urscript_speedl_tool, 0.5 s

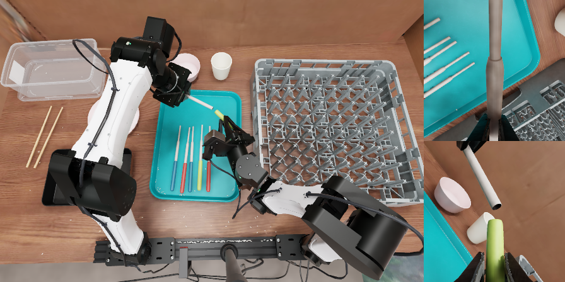R 34 613 278, -29 4 96, 60 -77 22, 13. L -78 584 348, 31 93 20, 46 -33 82, 8. Camera 793, 0 94 33, 100 1 0

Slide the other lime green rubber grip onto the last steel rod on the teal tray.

speedl(in_tool([0.006, 0.007, 0.000, -0.01, 0.01, 0.01]), a=5) # right
rq_move(255) # right
speedl(in_tool([-0.010, 0.003, 0.004, 0.00, -0.01, 0.01]), a=5) # left
rq_move(255) # left
